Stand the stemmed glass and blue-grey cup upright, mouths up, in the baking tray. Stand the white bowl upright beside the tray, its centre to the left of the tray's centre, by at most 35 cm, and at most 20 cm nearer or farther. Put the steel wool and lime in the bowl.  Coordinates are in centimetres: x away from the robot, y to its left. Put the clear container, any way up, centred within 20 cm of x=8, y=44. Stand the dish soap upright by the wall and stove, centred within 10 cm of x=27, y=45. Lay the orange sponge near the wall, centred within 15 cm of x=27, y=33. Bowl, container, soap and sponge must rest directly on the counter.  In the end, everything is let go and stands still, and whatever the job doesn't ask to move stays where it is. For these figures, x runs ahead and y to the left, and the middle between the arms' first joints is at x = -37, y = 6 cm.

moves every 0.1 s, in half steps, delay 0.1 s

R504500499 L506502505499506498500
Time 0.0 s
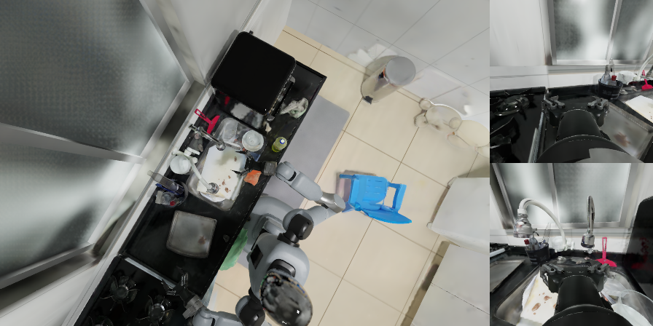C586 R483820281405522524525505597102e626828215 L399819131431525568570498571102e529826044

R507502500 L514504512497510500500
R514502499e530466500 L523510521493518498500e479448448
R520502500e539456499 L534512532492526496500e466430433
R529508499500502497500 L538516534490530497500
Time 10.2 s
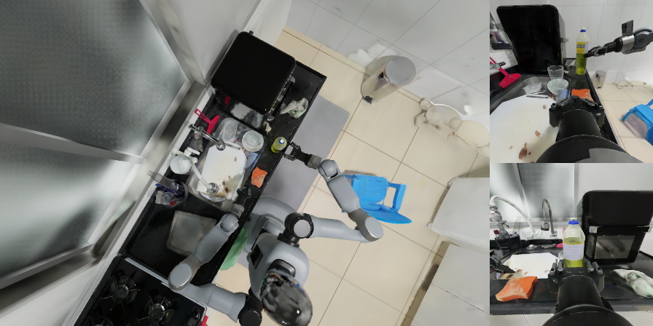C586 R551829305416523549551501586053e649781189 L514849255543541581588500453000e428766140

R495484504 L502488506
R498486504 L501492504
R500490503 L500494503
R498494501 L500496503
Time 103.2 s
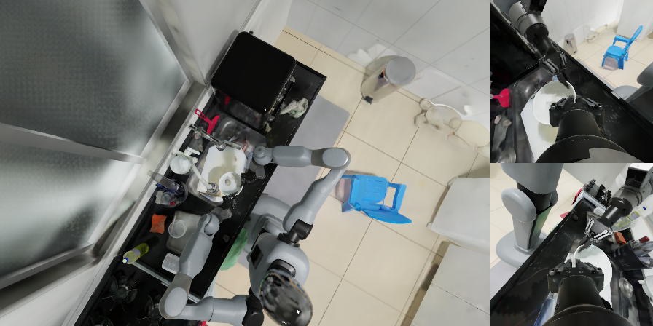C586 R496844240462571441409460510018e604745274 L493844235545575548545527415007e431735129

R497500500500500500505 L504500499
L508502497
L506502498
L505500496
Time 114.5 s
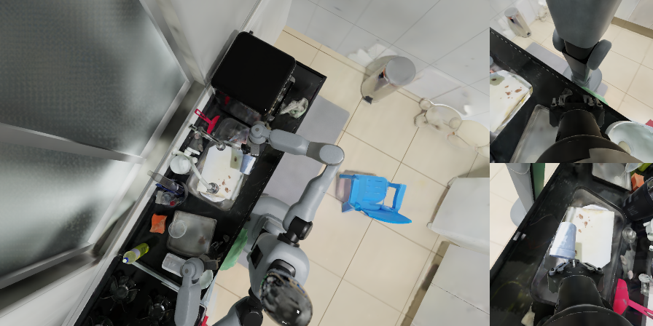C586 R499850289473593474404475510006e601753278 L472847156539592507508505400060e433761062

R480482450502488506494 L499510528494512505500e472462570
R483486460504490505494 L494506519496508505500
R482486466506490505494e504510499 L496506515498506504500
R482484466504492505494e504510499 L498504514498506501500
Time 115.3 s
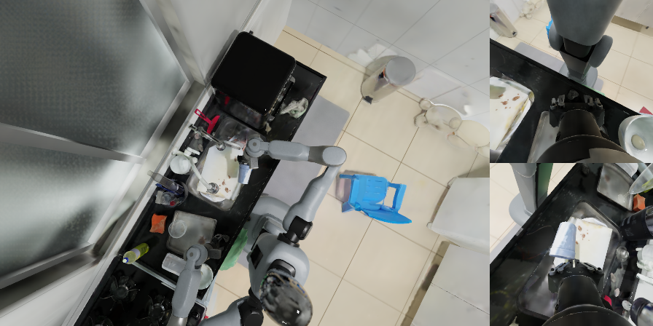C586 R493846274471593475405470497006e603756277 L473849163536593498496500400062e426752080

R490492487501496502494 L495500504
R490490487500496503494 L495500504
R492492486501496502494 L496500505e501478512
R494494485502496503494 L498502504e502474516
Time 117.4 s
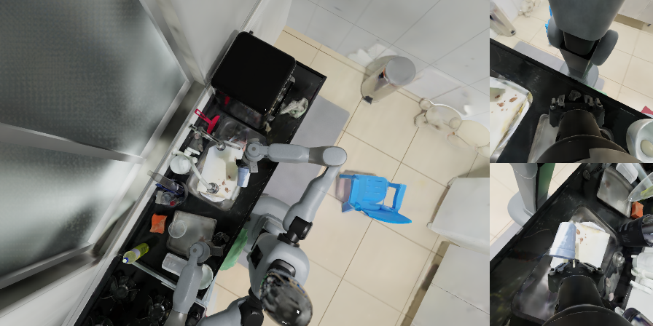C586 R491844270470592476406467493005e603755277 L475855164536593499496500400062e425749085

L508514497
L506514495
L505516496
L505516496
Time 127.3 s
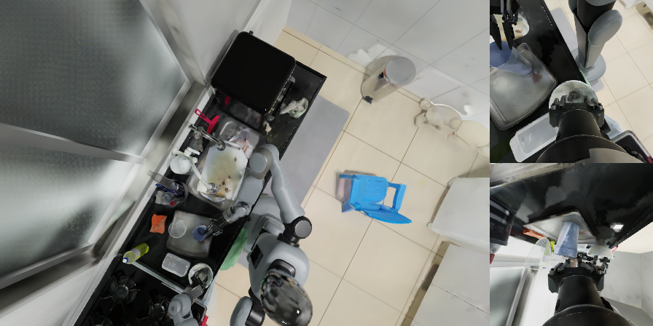C586 R444835168429535439569518430022e526751278 L445852118522596516557500418048e466739034

hold
hold
hold
R502478503 L498486501
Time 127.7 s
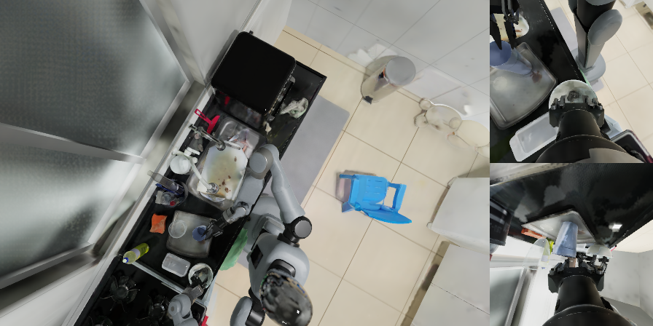C586 R445835168430535438570517430024e527751278 L444852117522596516557500418050e466738034

R502456503 L498470501
R514422509500500503536 L498442501498500501508
R527402520501500502537 L500424500498500501508
R529414519500500500540 L498416501501502502534e537442510
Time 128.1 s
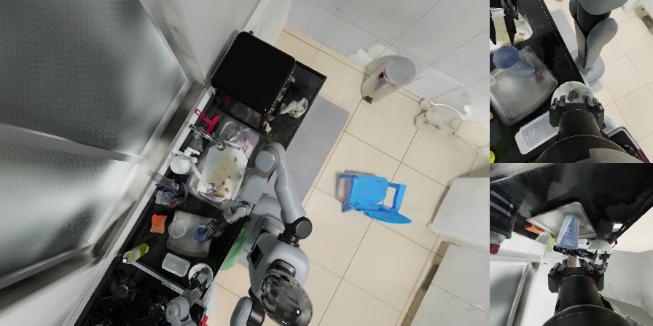C586 R446825170429536439569517430044e534745279 L445843117523596515558499418054e469734035

R524434515498498501528 L498416501501502502530e538438514
R515470506500498500517 L494446499500500503535
R505492504500500500507 L494474499498500501521
R503502498 L502486499499500498512e508472514
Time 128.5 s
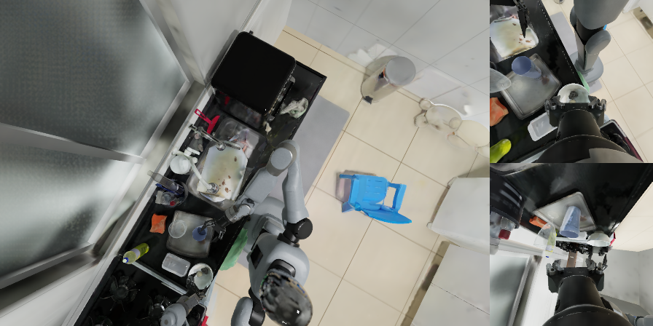C586 R450814173429535439569518430080e546738281 L444830117522596516557500418094e476724037

L497486500e512464519
L499486498
L500492500
hold
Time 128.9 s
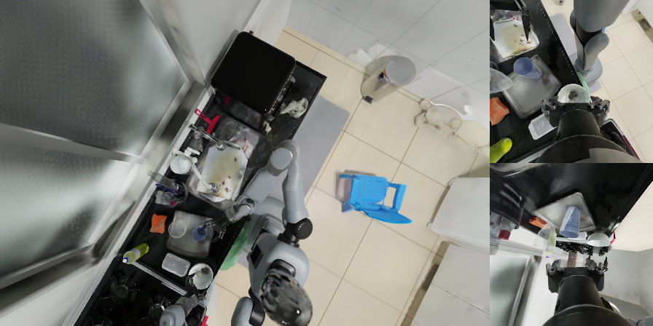C586 R450814173429535439569518430080e546737281 L444827117523596515558499418101e477720039

hold
hold
hold
hold
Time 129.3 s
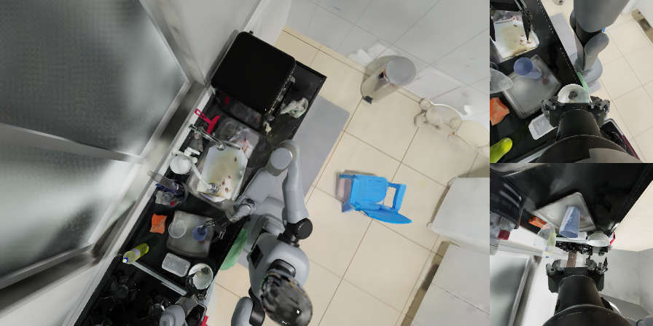C586 R450814173429535439570517430080e546737281 L444827117523596515558499418101e477720039

hold
hold
hold
hold
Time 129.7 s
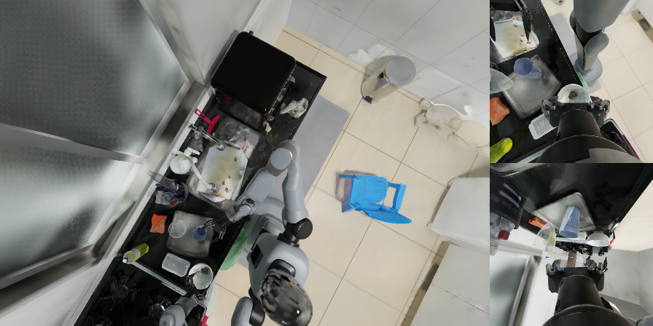C586 R450814173430535439570517430080e546737281 L444827117523596515558499418101e477720039

hold
hold
hold
hold
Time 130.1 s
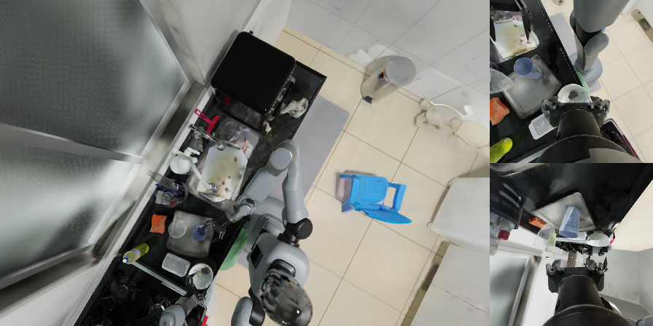C586 R450814173430535439570517430080e546737281 L444827117523596515558499418101e477720039

done
